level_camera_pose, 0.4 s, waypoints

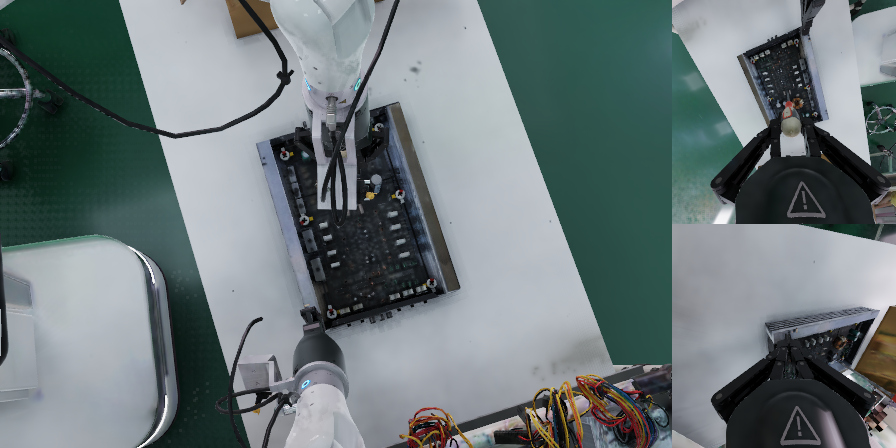R -31 1289 69, -5 91 41, -26 -41 87, 0. L 16 1099 270, 6 99 -12, -100 7 2, 28. Camera 1354, 0 99 17, 100 0 0
R492822267495591541474459587000 L504775317506599488400507502028

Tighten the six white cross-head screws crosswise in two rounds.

R492822267495591541475459588000 L520777300517597482424501434000
